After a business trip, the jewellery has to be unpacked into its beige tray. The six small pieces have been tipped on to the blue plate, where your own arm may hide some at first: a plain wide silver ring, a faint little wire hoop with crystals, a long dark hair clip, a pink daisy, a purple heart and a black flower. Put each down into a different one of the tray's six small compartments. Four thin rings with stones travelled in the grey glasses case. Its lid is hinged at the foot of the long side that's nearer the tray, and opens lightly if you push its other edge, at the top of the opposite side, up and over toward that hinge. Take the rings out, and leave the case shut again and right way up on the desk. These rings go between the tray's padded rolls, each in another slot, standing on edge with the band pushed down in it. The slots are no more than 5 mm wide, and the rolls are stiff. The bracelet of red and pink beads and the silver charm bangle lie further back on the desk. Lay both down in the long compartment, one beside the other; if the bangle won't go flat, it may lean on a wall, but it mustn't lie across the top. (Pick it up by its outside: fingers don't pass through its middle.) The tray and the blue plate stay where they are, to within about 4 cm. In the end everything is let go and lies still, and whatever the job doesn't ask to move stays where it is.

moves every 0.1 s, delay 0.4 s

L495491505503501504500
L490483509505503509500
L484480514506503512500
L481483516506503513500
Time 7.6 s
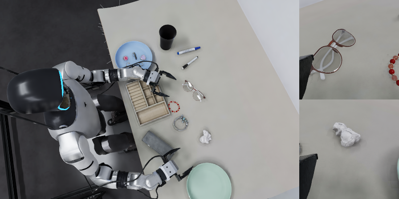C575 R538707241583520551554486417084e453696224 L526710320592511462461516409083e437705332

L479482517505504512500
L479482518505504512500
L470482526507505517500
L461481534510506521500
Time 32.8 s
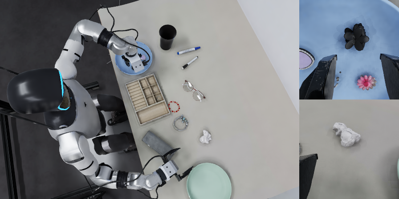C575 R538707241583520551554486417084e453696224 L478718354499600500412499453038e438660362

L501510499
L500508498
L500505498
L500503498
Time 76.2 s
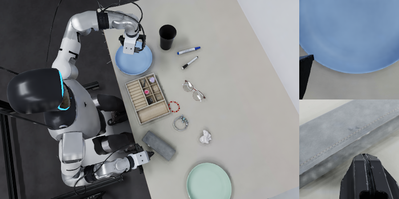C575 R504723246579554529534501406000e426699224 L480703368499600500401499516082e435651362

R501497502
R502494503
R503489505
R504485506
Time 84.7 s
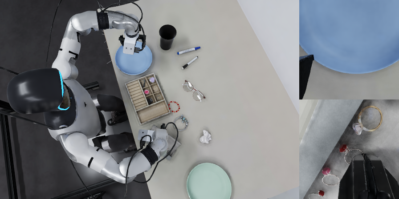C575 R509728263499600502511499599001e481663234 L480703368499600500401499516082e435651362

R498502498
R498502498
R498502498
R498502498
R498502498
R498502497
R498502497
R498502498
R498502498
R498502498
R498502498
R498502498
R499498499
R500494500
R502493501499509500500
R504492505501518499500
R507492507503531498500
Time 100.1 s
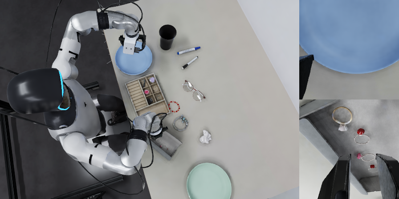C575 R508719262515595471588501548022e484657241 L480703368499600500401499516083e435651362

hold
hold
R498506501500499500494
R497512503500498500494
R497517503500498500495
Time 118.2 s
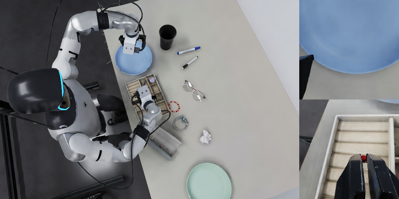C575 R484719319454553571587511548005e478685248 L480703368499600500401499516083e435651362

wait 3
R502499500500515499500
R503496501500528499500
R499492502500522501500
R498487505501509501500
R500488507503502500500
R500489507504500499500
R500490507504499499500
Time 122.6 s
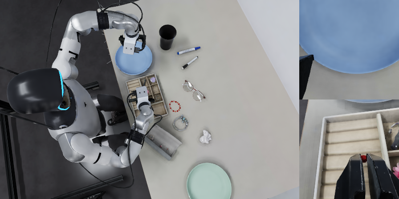C575 R485720321474553581596510525005e476688244 L480703368499600500401499516083e435651362

R499504499
R500502499
hold
hold
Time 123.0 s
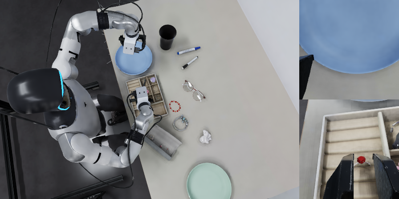C575 R484721320473553580596511525017e475688243 L480703368499600500401499516083e435651362

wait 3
R500490500
R500480500
R502476494501494488500
R505478488503487476500
R509483478503479464500
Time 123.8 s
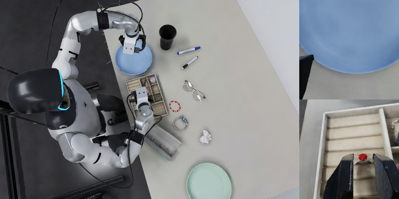C575 R484721320474554580596511525017e476687243 L480703368499600500401499516083e435651362

R508486473503474458500
R509489470501471457500
R508491470499469457500
R509494469495468460500
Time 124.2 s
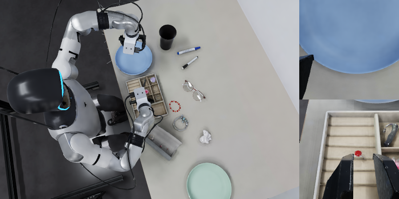C575 R487714315477559578593489535017e477683238 L480703368499600500401499516083e435651362

R510496467493468462500
R512499467491467465500
R513501465488467468500
R513502464486465472500
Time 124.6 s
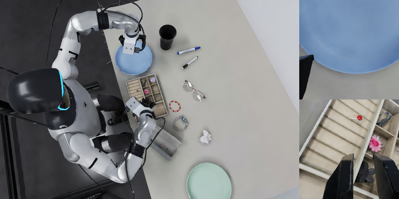C575 R490712305484568571564453560017e477677231 L480703368499600500401499516083e435651362

R514504462484465475500
R514506461482463479500
R514507460480462482500
R511507467482468489500
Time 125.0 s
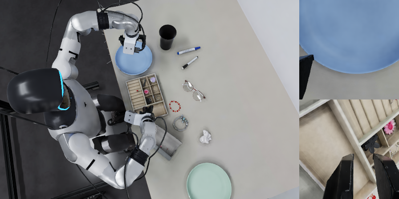C575 R494711294489581557512444582017e477670228 L480703368499600500401499516083e435651362

R509507472485475494500
R508506477487480496500
R509504480488480496500
R509502483490483497500
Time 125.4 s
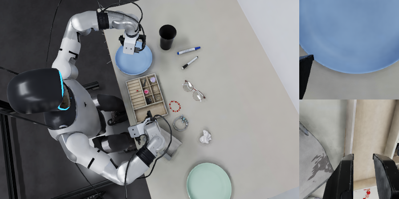C575 R497713282490593534460465585017e480666232 L480703368499600500401499516083e435651362

R509505481489486497500
R505509483490487500500
R505507486490487500500
R507505488491489499500
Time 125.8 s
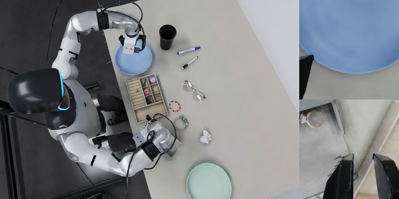C575 R500715275489598517434480573017e483664239 L480703368499600500401499516083e435651362

R506504490493491499500
R506503494496495498500
R505501497498498498500e500492503
R504499500e500493502
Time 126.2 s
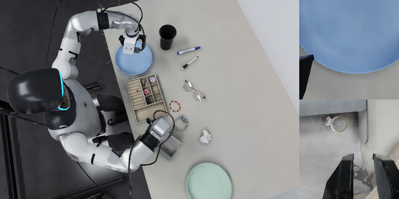C575 R500718271485599506424485564017e484660242 L480703368499600500401499516083e435651362

R502499501
R503499499
R503498499
R503498499
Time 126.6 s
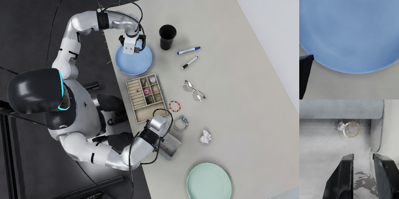C575 R501719269486599500420488559017e485659244 L480703368499600500401499516083e435651362

R502499500
hold
hold
hold
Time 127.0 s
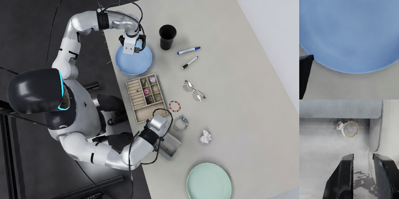C575 R501719269486599500420488559017e485658244 L480703368499600500401499516083e435651362

R498506496500500500494
R495512492500500500494
R491518491
R490518493
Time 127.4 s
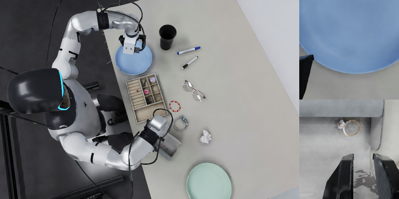C575 R501719269486599500420489559017e484658243 L480703368499600500401499516083e435651362

R493514497e499500495
R496510500e500496500
R497507500
R497506499
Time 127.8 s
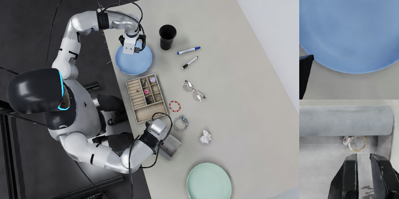C575 R500723265487599499421490560012e484660241 L480703368499600500401499516083e435651362

R498504501
R498504502
R498504502
R497504501
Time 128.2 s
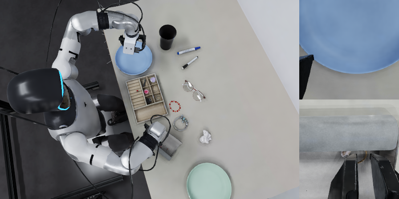C575 R499726265487599500420489560012e484660240 L480703368499600500401499516083e435651362

R497504500
R497504500e501496503
R497504500500500501495e501496503
R497503500500500501495
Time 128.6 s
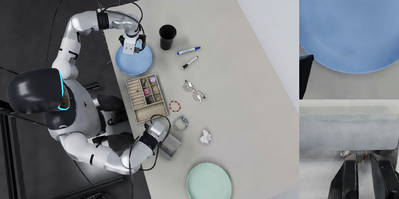C575 R499727266487599501420489559012e484659241 L480703368499600500401499516083e435651362

R497502500500500502495
R497502501
R498501500
hold
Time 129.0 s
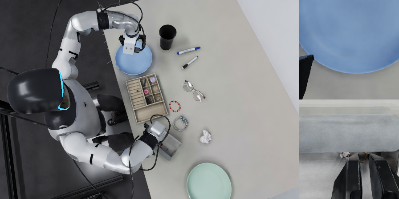C575 R500727265488599500420490559006e484659241 L480703368499600500401499516083e435651362

hold
hold
hold
hold
